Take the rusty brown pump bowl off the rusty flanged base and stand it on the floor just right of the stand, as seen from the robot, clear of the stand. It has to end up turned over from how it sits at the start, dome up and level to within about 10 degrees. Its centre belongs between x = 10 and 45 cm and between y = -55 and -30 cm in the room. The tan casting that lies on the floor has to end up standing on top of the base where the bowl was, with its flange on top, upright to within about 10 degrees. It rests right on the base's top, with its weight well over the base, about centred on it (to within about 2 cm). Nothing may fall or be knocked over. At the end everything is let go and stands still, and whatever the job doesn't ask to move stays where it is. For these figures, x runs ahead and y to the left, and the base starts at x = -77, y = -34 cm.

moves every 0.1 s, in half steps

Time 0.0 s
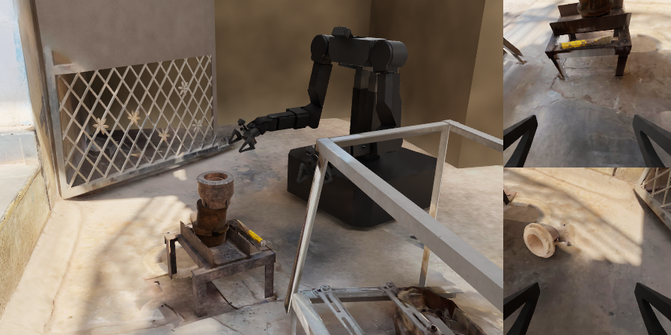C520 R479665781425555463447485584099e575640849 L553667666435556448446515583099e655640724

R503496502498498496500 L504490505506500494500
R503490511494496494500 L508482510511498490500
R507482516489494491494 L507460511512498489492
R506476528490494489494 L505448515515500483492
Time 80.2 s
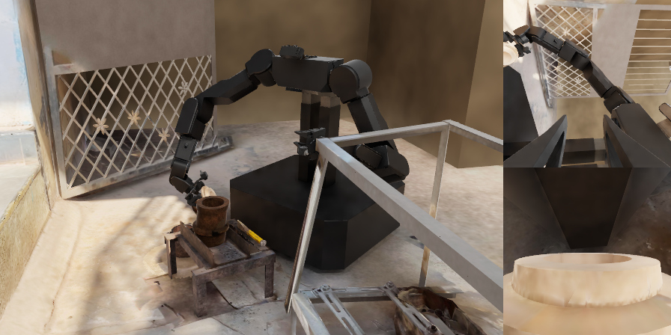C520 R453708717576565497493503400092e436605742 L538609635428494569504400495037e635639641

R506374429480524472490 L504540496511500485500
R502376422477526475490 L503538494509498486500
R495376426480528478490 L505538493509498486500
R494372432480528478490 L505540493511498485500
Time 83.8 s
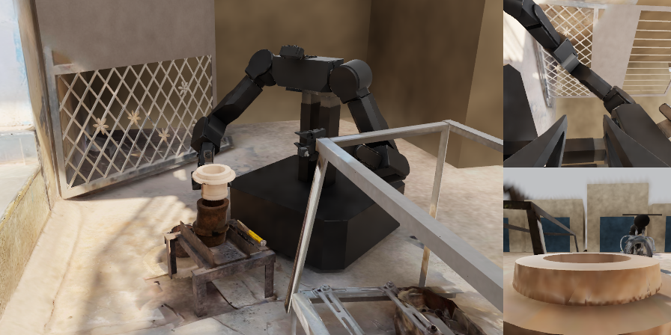C520 R468640614522464409403500476092e448623727 L538610635428494569503400494037e635639641

R498452474479496500490 L503530492506498489500
R495452477480498502490 L500524494505498490500
R497452479482500501490 L500514500503500494500
R502452482486498499490e505504487 L501508501
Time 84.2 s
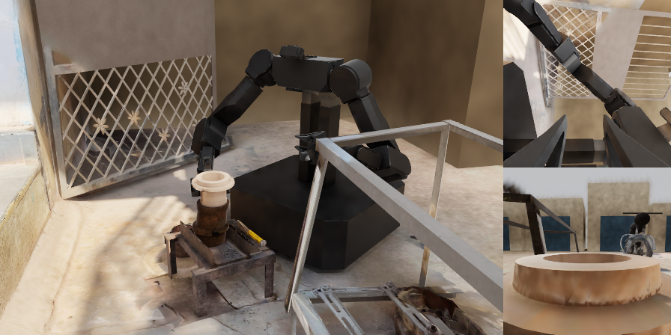C520 R467647613523464409403499476092e449625725 L538613634427495568499400492037e636639642

R502462485490498498490 L500508500
R499468487490502498490 L500508500
R500478492493500498490 L500508500
R499484493 L500508500
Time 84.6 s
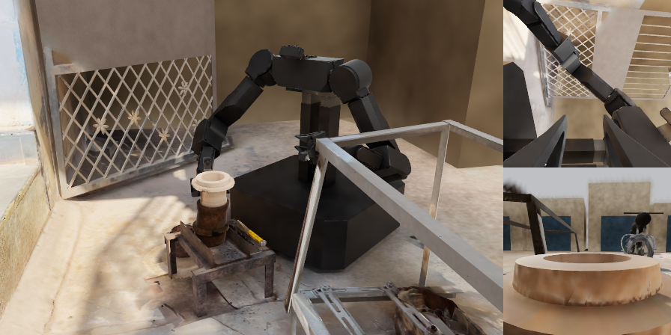C520 R467647613523464410403499475092e450625725 L538613634427495568499400492037e636639641

R497490494496502498490 L500508500
R496494493 L500504500
R499498496500502500490
R499504496
R499506496501502499490
R499502496
R499502496
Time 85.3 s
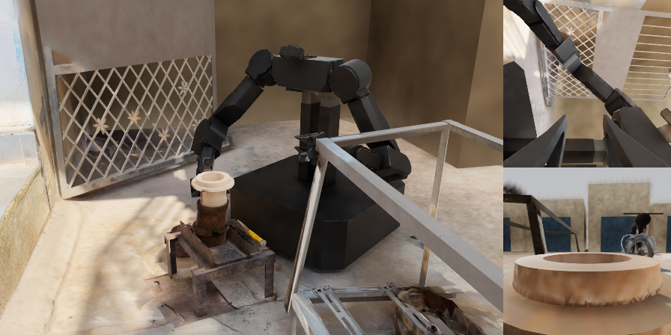C520 R467647613523464410403500475092e450625725 L538613634427496568498400492037e636638641

R497502497
R497502497
R497502497
R497502497
R497502497
R497502497
R497502497
R497502497
R497502497
R497502497
R497502497
R501514499
R506526500
R504526499500502500514
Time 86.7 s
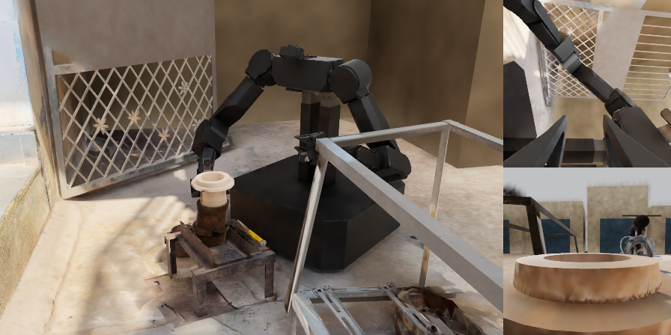C520 R467647613522462410403500476092e451626724 L538613634427496568498400492037e636638641

R503524500503500500509
R503524500506500500508
R501524501506502500500
R499524501507502502500
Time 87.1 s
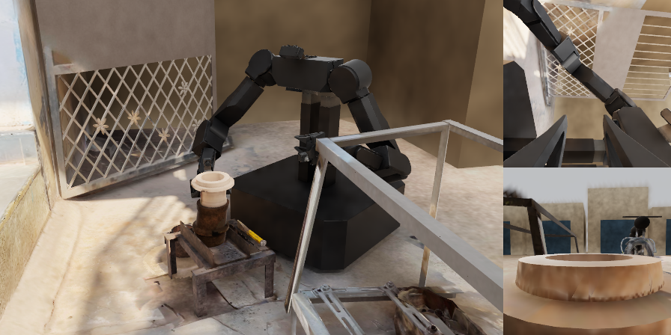C520 R467647613523461411403500475097e451626724 L538613634427496568498400492037e636638641

R499524501506502500500
R499524501
R497528511
R495534518
R492536535506502500500
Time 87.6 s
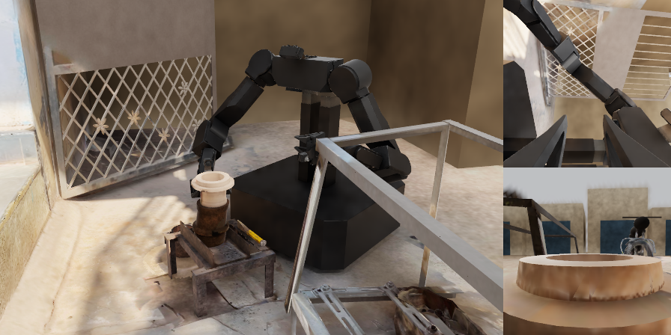C520 R467647613522461411403500476098e451626725 L538613634427496568498400492037e636638641

R487540550507502502500
R486540573508500500500
R479536593508500500500
R480514591
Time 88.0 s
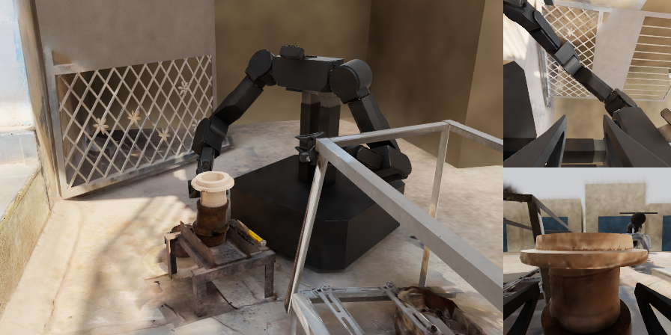C520 R463652624521464409403500478099e450626733 L538613634427496568498400492037e637638642

R493492582
R500488559
R496486552
R496480547
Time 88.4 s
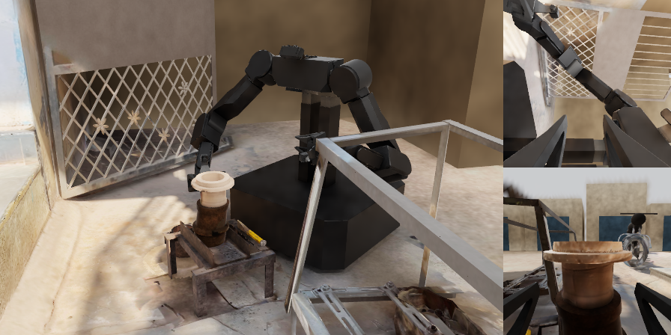C520 R462650635522464409403500477099e448623743 L538613634427496568498400492037e637638641

R494478549
R497484544e499488547
R500490533e503494536
R502492528
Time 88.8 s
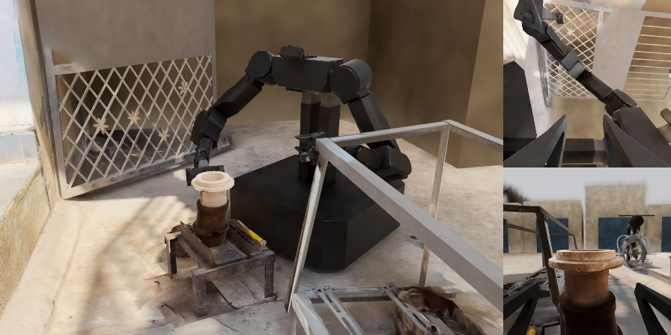C520 R460647640521463409403501477099e447621749 L538613634427496568498400492037e637638641

R502494526
R499494525
R500494524
R502494526
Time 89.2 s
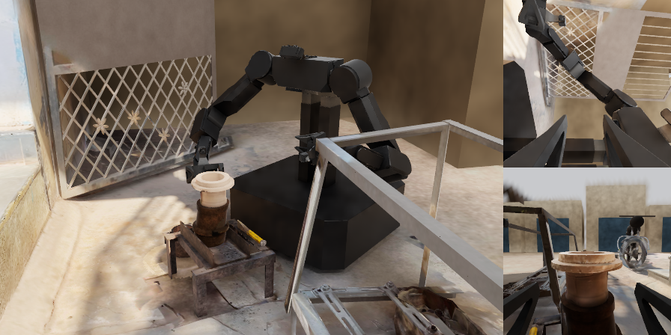C520 R459645643521463409403500477099e447619752 L538613634427496568498400492037e637638641

R502494526
R500498521
R501498516
R502500511
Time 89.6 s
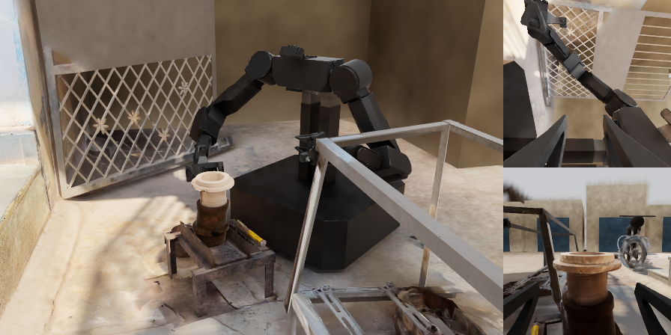C520 R459645645522464409403500477099e446618753 L538613634427496568498400492037e637638641

R504500513
R504500513
R502502511
R502502511
R501502510
R502502511
R502502511
R502502511
R502502511
R502502511
R500502508
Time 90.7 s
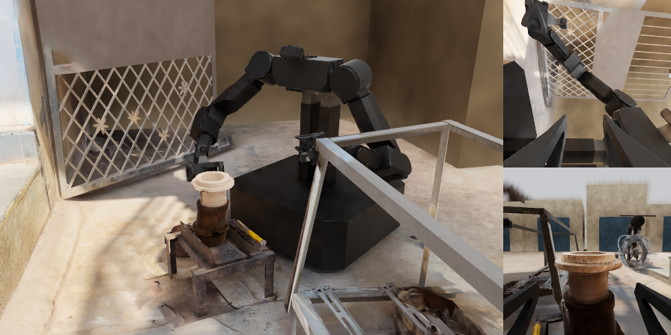C520 R459645646522464409403500477099e446618754 L538613634427496568498400492037e637638641

R501500504
hold
hold
hold
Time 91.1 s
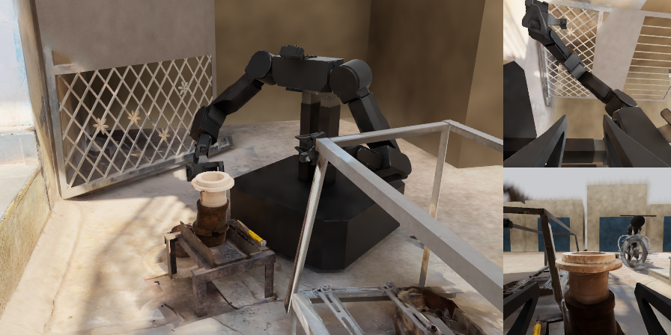C520 R459645646522464409403500476099e446618754 L538613634427496568498400492037e637638641

hold
hold
hold
hold
